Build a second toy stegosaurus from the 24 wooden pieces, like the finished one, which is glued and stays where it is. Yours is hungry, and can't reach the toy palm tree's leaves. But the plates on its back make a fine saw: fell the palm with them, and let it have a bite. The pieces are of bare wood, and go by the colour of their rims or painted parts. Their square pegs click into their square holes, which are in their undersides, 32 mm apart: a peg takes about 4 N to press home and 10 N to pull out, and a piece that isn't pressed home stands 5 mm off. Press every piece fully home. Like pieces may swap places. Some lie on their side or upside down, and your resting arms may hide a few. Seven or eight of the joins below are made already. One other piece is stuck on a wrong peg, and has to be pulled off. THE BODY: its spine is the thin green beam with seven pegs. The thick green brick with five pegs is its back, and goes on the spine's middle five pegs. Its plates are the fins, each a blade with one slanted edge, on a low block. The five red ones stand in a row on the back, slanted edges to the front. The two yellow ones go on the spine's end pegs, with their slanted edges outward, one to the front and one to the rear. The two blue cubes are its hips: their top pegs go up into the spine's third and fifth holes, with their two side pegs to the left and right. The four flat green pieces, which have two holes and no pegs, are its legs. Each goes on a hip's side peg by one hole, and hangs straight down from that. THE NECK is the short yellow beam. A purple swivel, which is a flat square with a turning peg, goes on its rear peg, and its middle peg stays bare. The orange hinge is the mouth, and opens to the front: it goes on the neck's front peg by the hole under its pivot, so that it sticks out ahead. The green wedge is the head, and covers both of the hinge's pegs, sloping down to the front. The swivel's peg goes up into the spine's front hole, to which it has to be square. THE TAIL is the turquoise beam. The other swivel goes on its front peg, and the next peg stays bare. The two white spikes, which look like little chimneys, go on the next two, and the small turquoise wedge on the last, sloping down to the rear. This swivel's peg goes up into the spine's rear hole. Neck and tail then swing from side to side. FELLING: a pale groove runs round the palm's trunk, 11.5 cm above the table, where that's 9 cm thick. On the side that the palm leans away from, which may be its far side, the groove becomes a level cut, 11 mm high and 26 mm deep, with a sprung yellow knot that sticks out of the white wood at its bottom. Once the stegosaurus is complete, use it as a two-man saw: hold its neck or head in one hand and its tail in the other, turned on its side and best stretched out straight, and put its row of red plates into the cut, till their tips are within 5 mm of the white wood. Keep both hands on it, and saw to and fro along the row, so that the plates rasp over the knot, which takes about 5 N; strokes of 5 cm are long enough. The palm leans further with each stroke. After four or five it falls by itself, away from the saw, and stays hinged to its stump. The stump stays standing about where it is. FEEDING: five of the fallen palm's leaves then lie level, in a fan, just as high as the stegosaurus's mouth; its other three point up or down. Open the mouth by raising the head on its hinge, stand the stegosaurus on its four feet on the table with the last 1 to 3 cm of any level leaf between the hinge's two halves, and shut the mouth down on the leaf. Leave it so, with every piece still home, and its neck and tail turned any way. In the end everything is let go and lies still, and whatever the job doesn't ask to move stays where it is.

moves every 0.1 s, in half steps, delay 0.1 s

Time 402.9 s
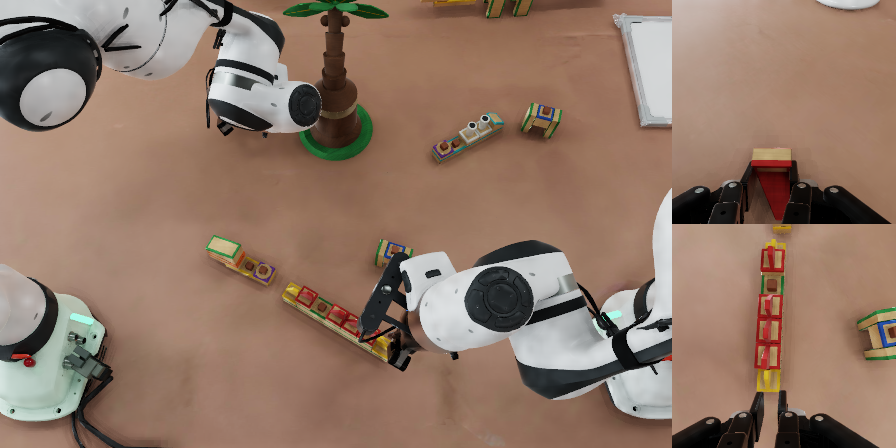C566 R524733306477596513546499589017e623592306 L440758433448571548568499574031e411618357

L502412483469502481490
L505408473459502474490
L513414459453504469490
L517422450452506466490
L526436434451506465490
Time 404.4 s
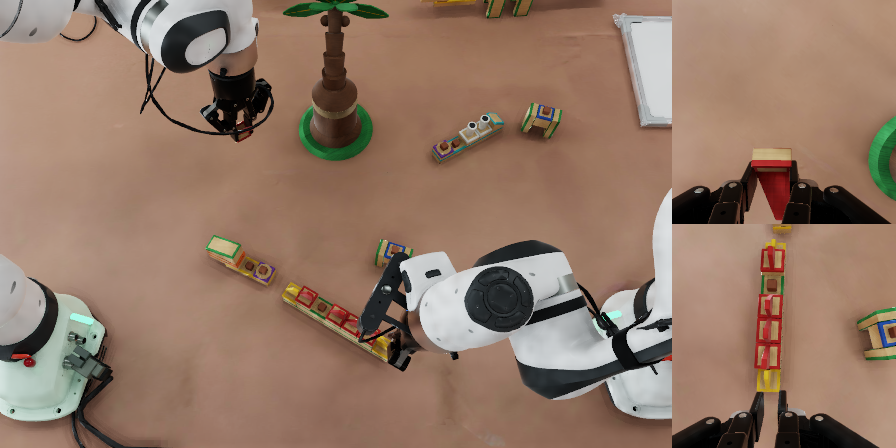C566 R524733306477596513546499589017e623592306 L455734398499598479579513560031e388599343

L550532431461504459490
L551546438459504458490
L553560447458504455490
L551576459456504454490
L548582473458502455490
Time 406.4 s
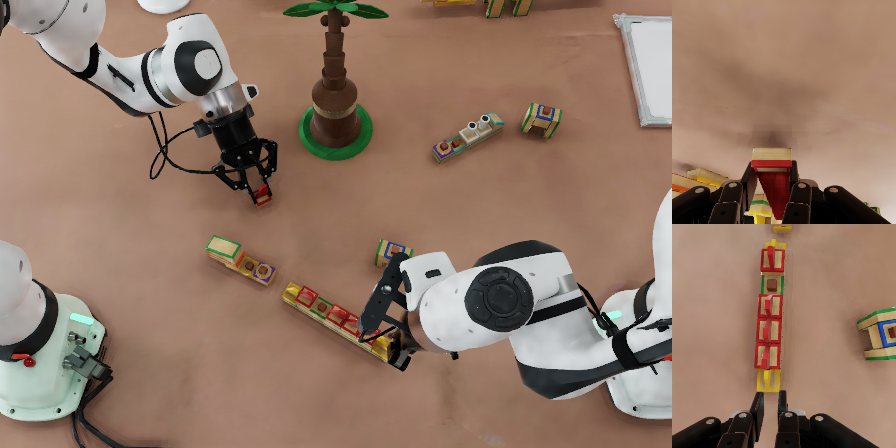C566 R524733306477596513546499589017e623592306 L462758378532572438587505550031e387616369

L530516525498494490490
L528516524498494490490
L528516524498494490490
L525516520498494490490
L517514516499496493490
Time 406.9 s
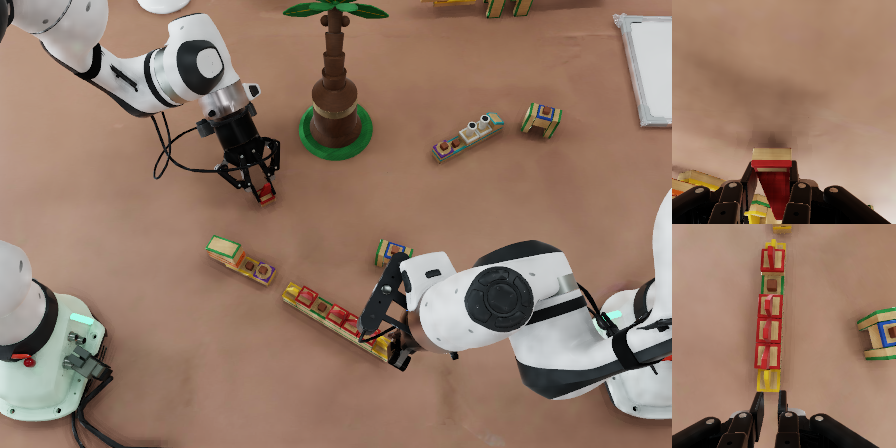C566 R524733306477596513546499589017e623592306 L464758380534571439586503551031e387617370

L507510508
L501502503
hold
hold
hold
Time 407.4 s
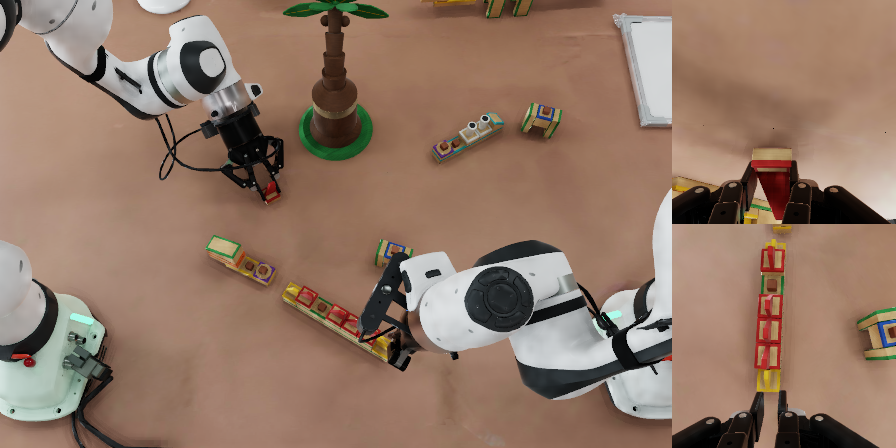C566 R524733306477596513546499589017e624592306 L466760381537570438585501552031e387620372

R505478503497500496500 L498498499502500501514
R512458504 L498498499502500501511
R517428507497500494500 L495492504501500503511
R522400509498500495500 L491486509501500503507
R528382510500500496500 L487478511
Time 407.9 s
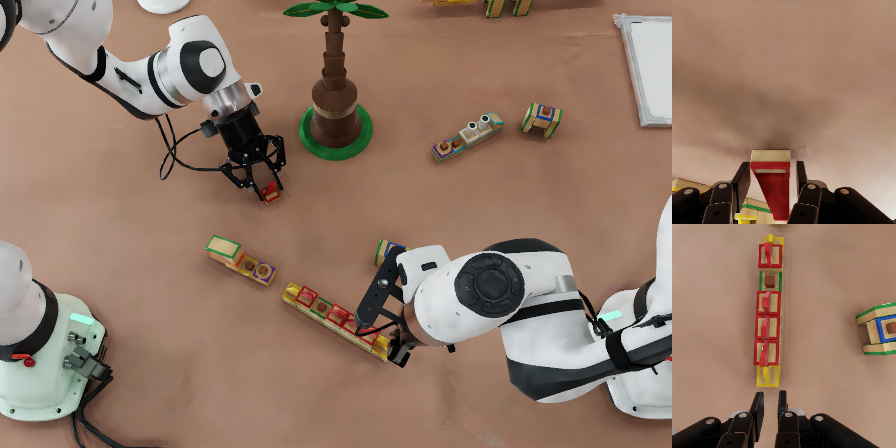C566 R525730306481598509547500588017e626592306 L466760382537570439585500553042e387620372

R526398507 L488478510
R531400505500500500500 L484466514
R534402504496500498500 L476454519
R537396506496502495500 L469444524
R527414505 L470448518
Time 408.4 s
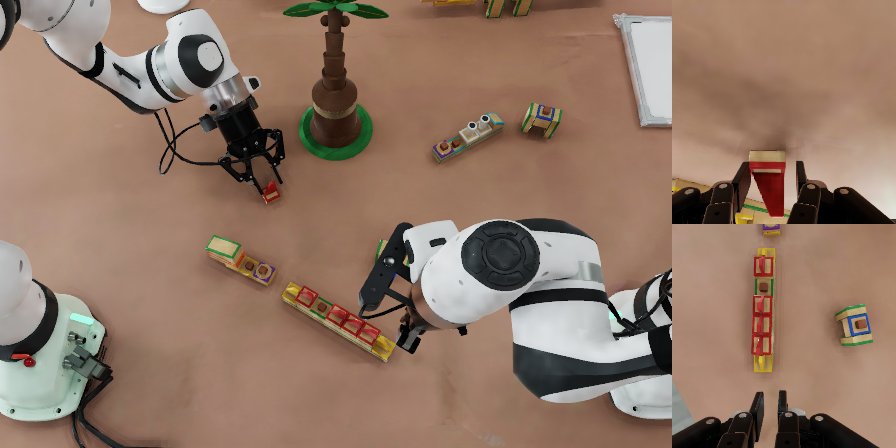C566 R528714308486599509548499588017e641593301 L465759386538570440585500553042e387619372

R528410503495500497500 L472454510504510500500
R530408500493500496500 L478462500513516498500
R534400500492500494500 L479468493518524496500
R526416498493500496500 L478474486514520499500
R526412498494500499500 L477478483518522500508
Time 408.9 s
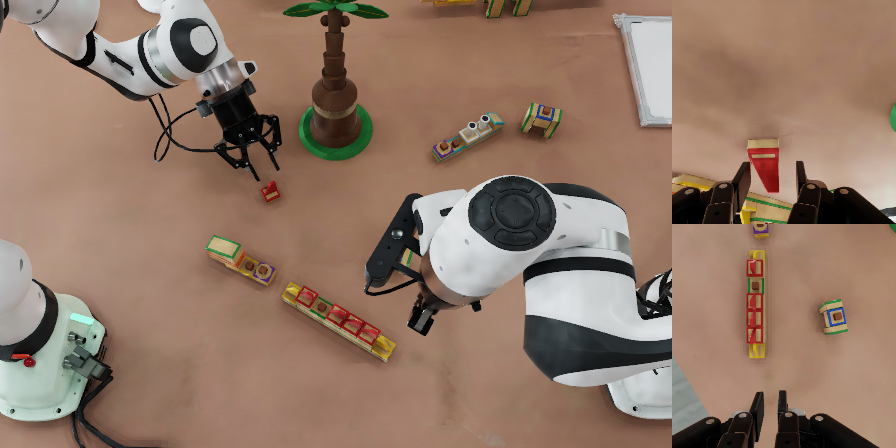C566 R532697311492599507550498587017e651594299 L465753390539572442587492549042e386616369

R529410497492500498500 L475480482522526500508
R533402497491500495500 L475480482525530500508
R527418496492498498500 L476482481521524502500
R527414496492498498500 L475480482521524502500
R529412497493500496500 L475482482523526503500
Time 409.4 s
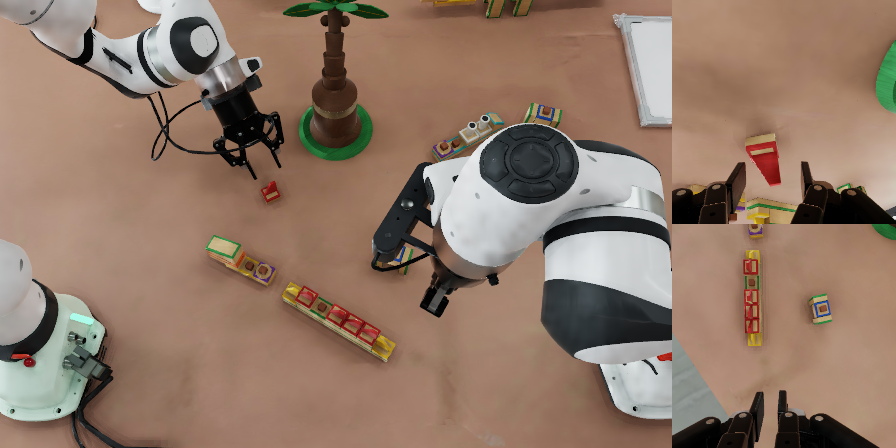C566 R536684312496600505550498586017e656596298 L465751390536576446591483538050e386613366

R530402498491500495500 L474482484526530502500
R524418497492500498500 L477482483521524502500
R522422500492500498500 L477480483526530502500
R524428501495500497500 L475478482531536501500
R520446501 L474482484526530502500
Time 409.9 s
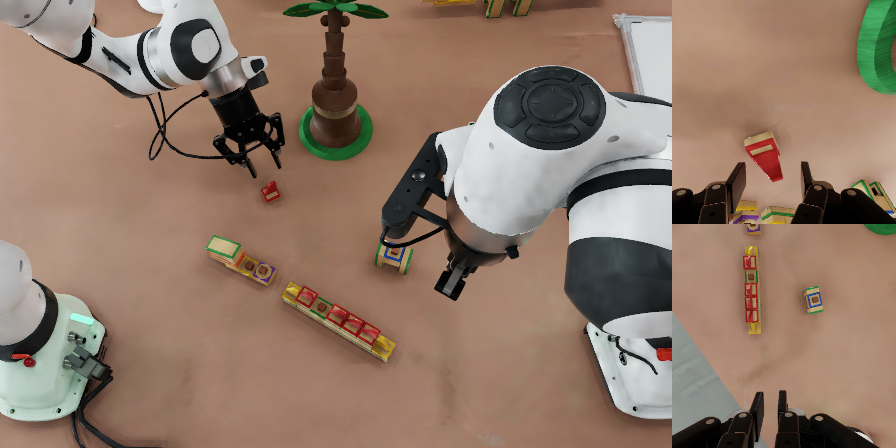C566 R539670312500600502552498586017e658596299 L465750390532581451595476522050e386610362

R515460501 L475478482529534502500
R511478501 L475478482532538503500
R511486501 L475478482535544503500
R511490501 L479476480538548502500
R511490501 L480476478538550502500
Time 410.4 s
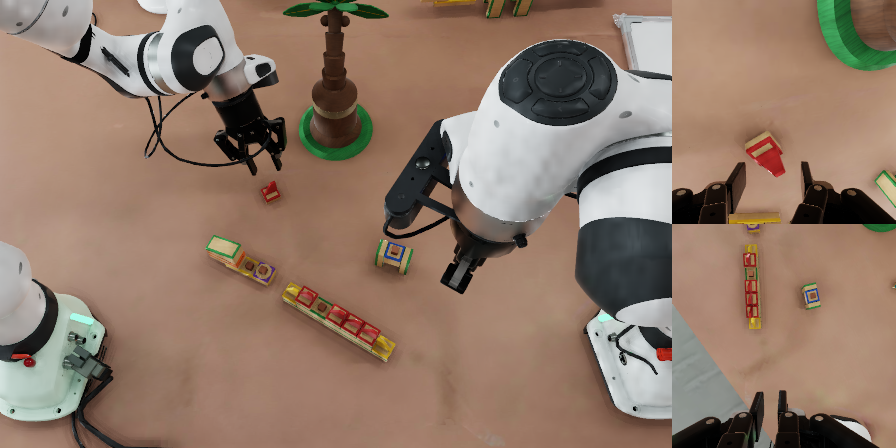C566 R540667312501600501552498586017e658596299 L465748389527587459596471500050e387607357

R509490500 L479476480538550504500
R509492500 L477478479537550506500
R505494498 L477478479536550505500
R504500497 L480482478535550507500
R501504498 L480484478535552507500
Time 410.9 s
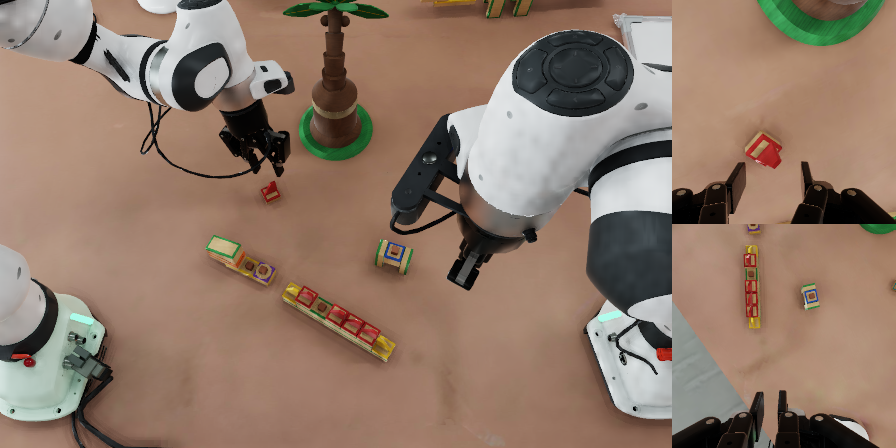C566 R541665313500600501551499586017e660597298 L466746387519594471590472467050e388603350

R501506498 L482490479534552509500
R500508500 L483492480534552509500
R500506500 L483496482533552511500
R497504501 L481498485532552512500
L481500490531552514500
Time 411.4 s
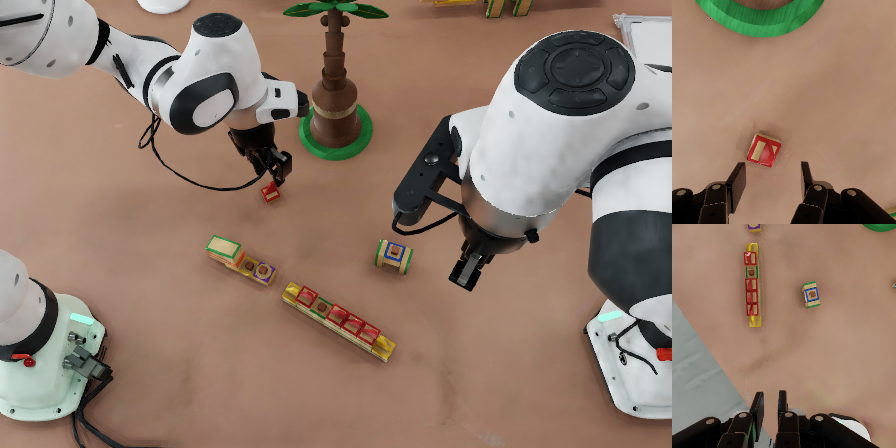C566 R542665312501600501551499586017e660597298 L467746383510598484575482437050e390601345

L479502493529552513500
L478502500526542511500
L478500502523534512500
L478498504518522509500
L479494505512512507500
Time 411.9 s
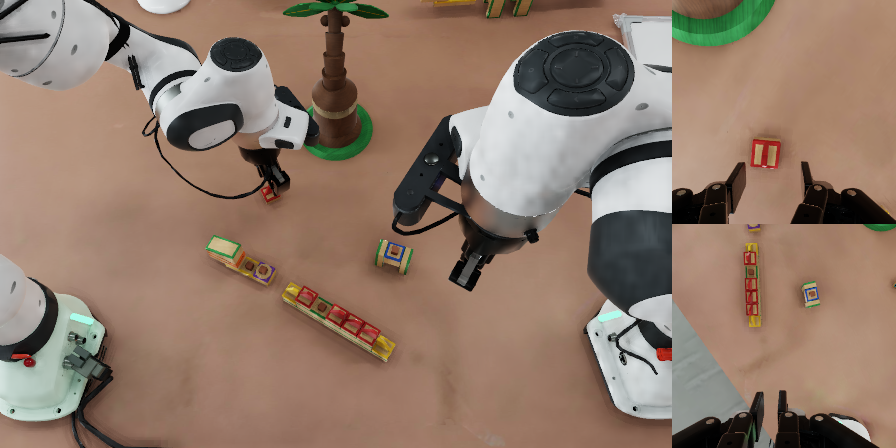C566 R542665312501600501551499586017e660597298 L467748382502600495555495417050e392601344

L481492506511506506500
L478492507509504505500
L479492505509504505500
L479492505509502505500
L483492502507502504500
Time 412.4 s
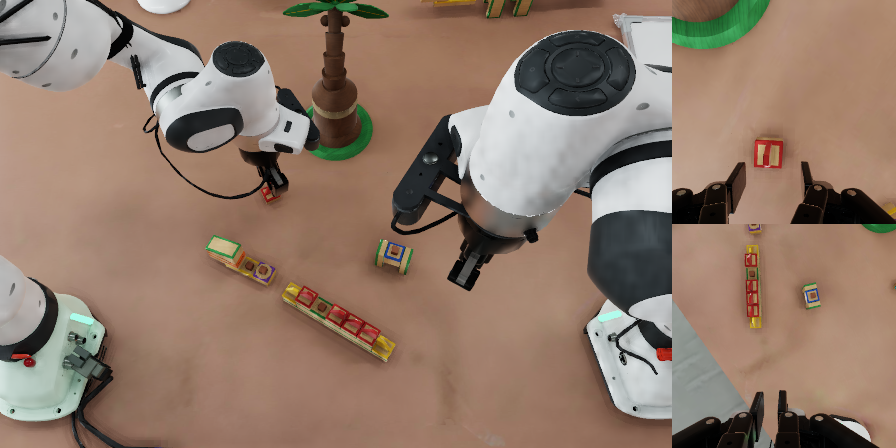C566 R541665313500600501551499586017e660597298 L466749382501600497552497415050e392601343

L487490502505500503500
L493492501
L496494500
hold
hold
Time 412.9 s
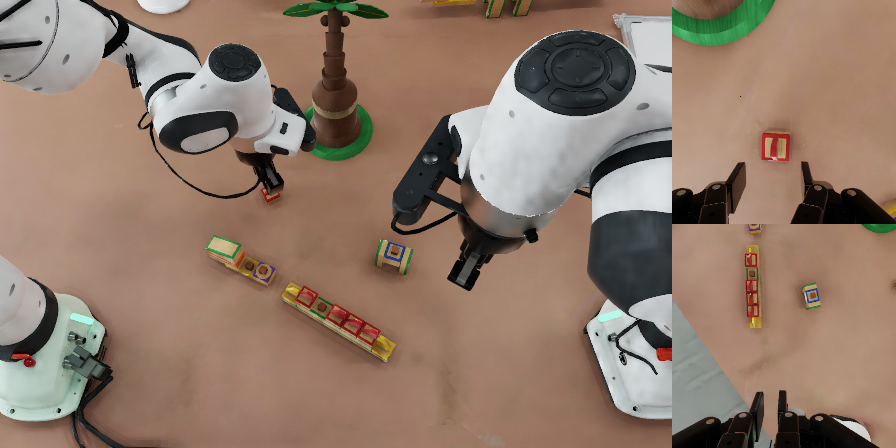C566 R541665313500600501551499586017e660597298 L464747382499600500552501414050e391600341

hold
L502504501
L503504499
L503504499
L503504499
L503504499
L503504499
L505516503500506500500
L507530504498514499500
L509548505498512499500
L511560501496508498500
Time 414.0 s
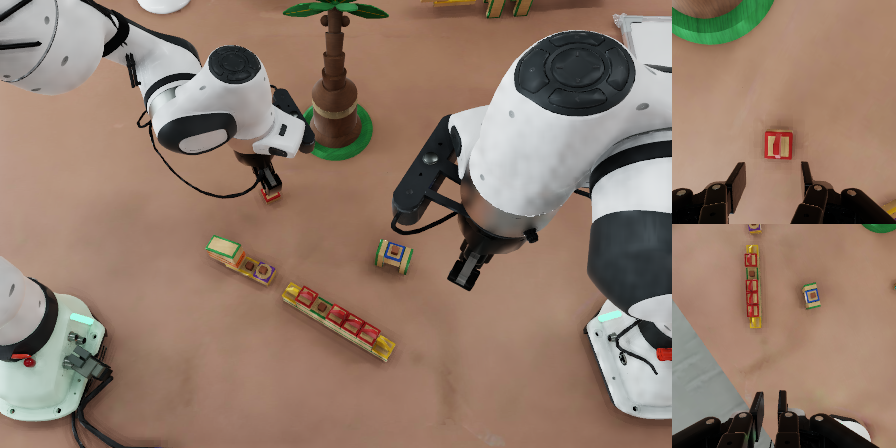C566 R541665313500600501551499586017e660597298 L463748383498600501549502413050e392600342

L512558502496504498500
L517554502
L520546504
L521540507
L520532506
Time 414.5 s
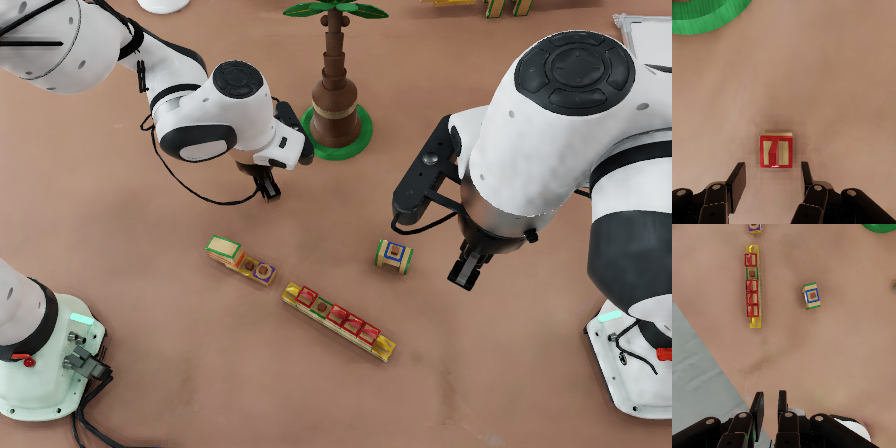C566 R541665313500600501551499586017e660597298 L463756382498600501547502412050e395603347

L520530506
L518528505
L517528507
L517528507
L517526507
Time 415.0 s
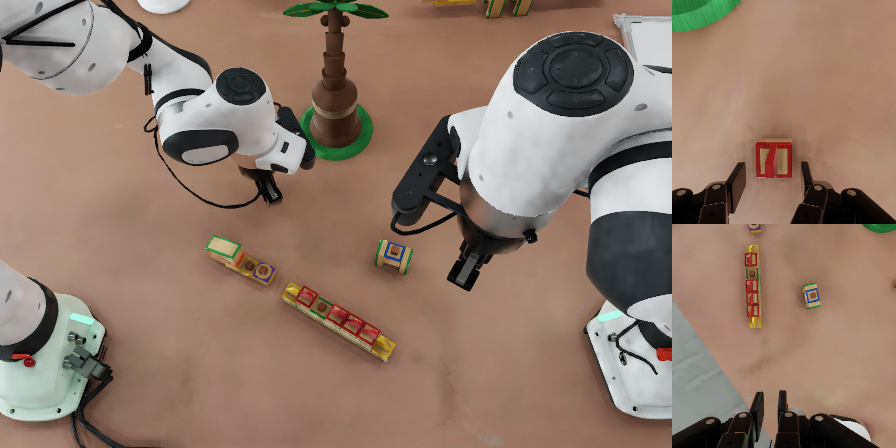C566 R541665313500600501551499586017e660597298 L463760382498600501547502412050e396605350

L518520505
L518516505
L518512505
L518510505
L517510507
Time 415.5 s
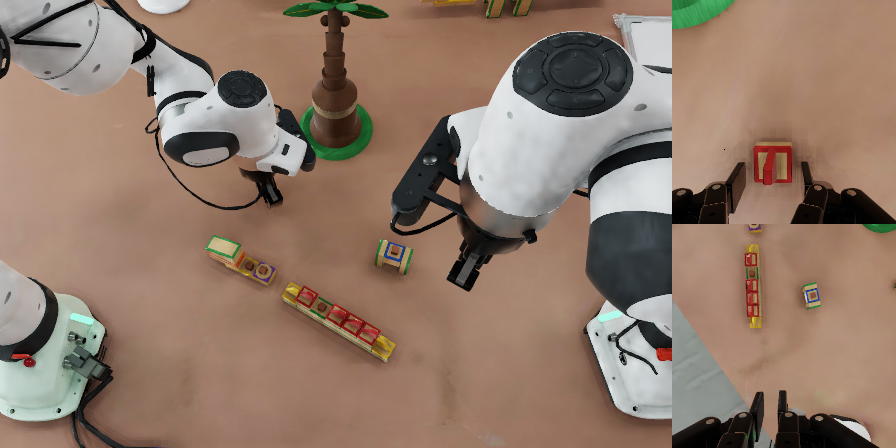C566 R541666312500600501551499586017e660597298 L463762382498600500547501412050e398607351

L515510506
L510508503
L506506501
hold
hold
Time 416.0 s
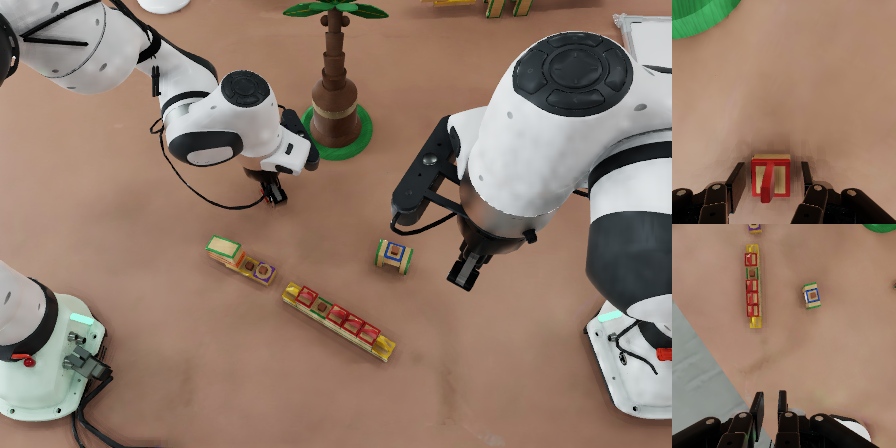C566 R541666312500600501551499586017e660597298 L465763383499600500547500412050e398608353

L497496501
L497494501
L497496501
L497496501
L497496501
L497496501
L497496501
L497496501
L497496501500500500460
L497496501500500500460
L497496501500500500460
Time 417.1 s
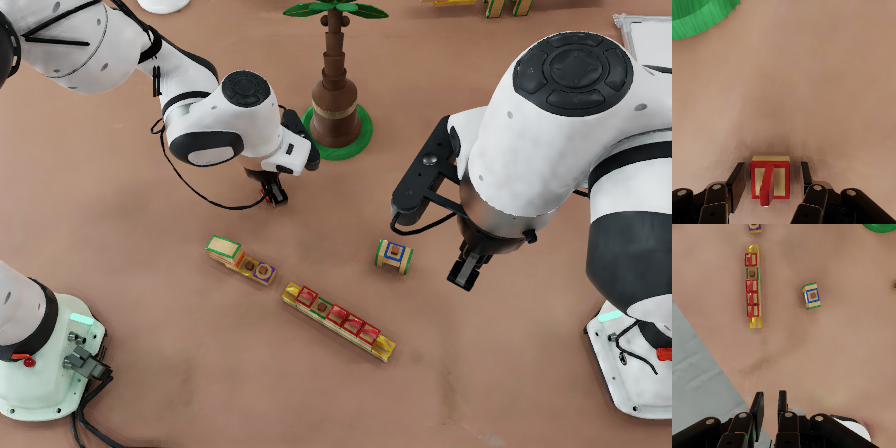C566 R541665312500600501551499586017e660597298 L465763383499600500547500412042e399608353

L497496501500500500466
L498496499500500500469
L498496499500500500469
L498496499500500500469
L498496499
L496498498
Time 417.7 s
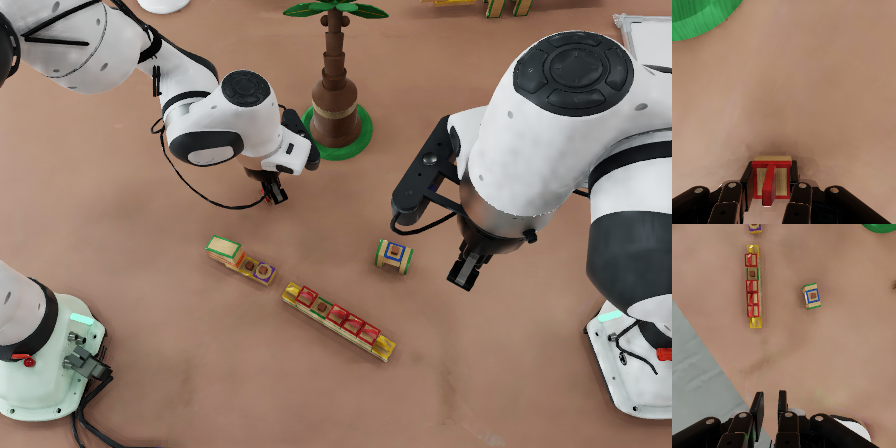C566 R541665312500600501551499586017e660597298 L465763383499600500547500412032e398608353

L496498498
L495500497
L496500495
L496500495
L496500495
L496500498
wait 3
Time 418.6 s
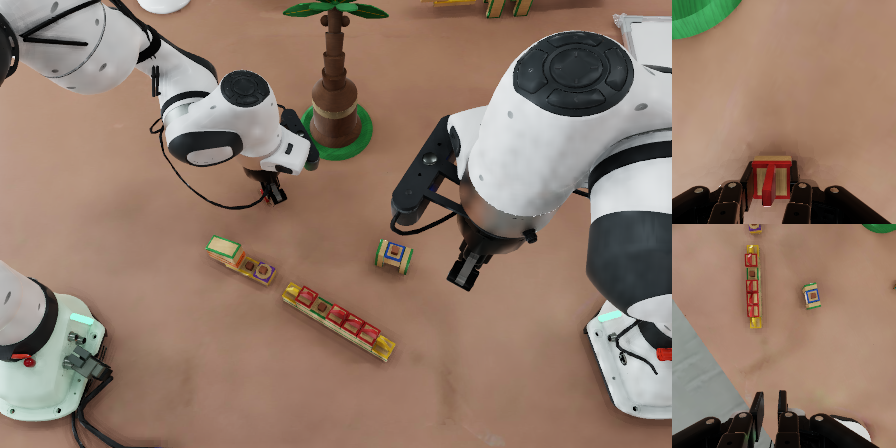C566 R541665312500600501551499586017e660597298 L465763383499600500547500412031e398608353

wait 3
L501486498
L501472498
L500466496500494500490
L498466495499486502490
L497484494499488502490
L498500495499490502490
L499514493497492501490
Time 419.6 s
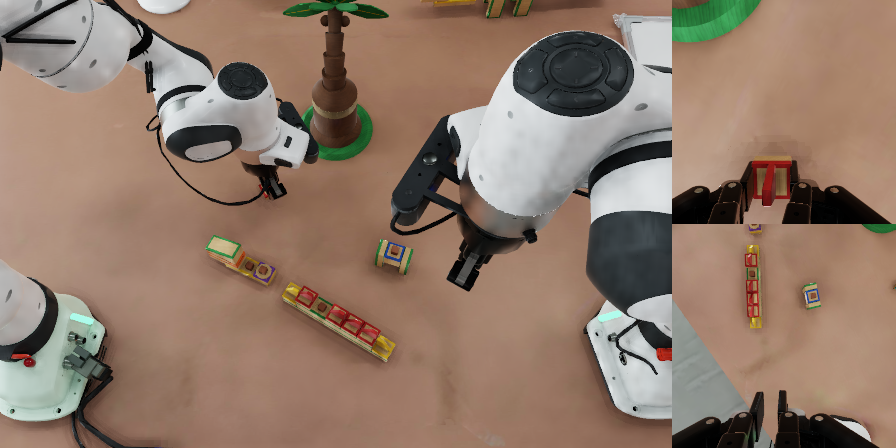C566 R541665312500600501551499586017e660597298 L465758384499600501550501413031e396605350

L501520494497494501490
L505524496
L505528498
L507530499
L509530500
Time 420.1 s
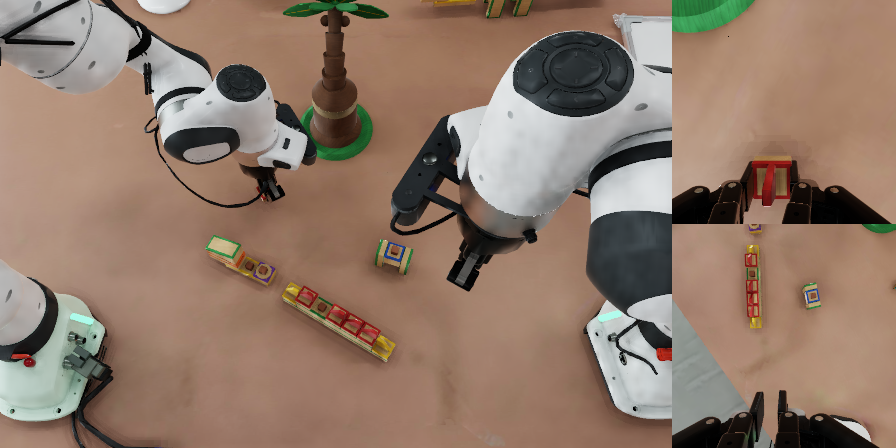C566 R541665312500600501551499586017e660597298 L464759383498600500551501414031e396605350

L512530502
L515528501
L515526501
L517524502
L517524502
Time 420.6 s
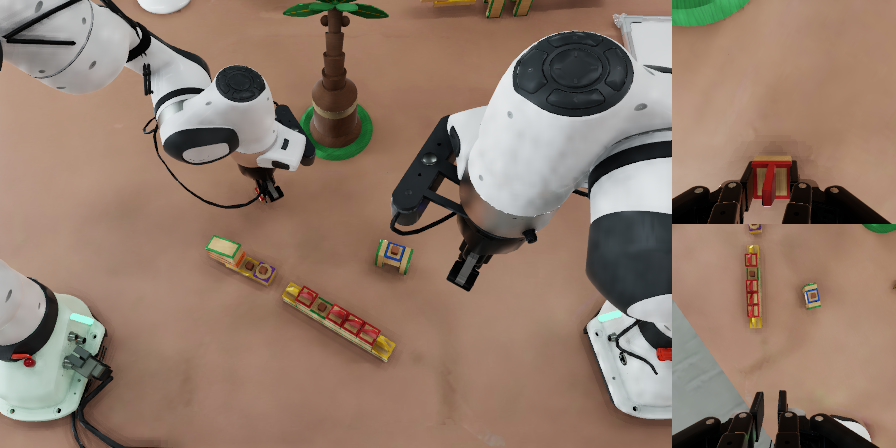C566 R541665312500600501551499586017e660597298 L463760383498600499551501414031e396606350

L514522503
L513518505
L512510507
L508504506
L504498505
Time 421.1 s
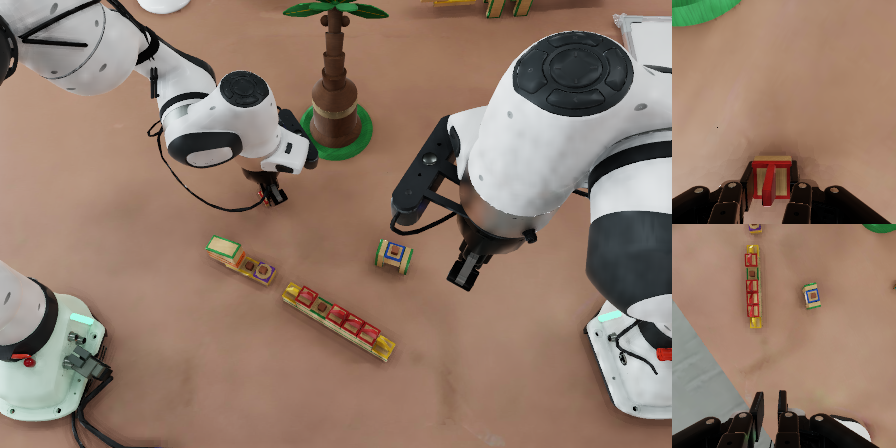C566 R541665312500600501551499586017e660597298 L465763382499600499552500415031e398608352

L499496502
L497496501
L496496500
L496496500
L496496500
L496496500
L496496500
L496496500
L496496500
L496496500500500500514
L496496500500500500511
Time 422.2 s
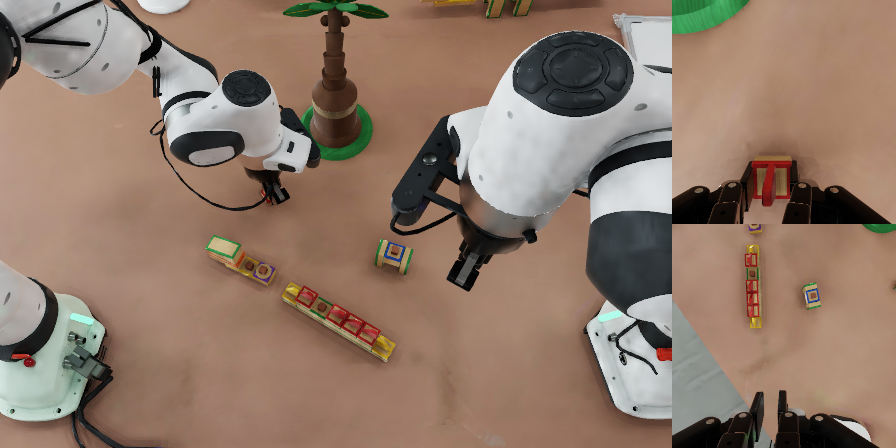C566 R541665312500600501551499586017e660597298 L465763383499600499552500415031e399608353

L496496500500500500511
L496496500500500500507
L496496500
L496496500
L496496500
L496496500
L496496498
L497498496
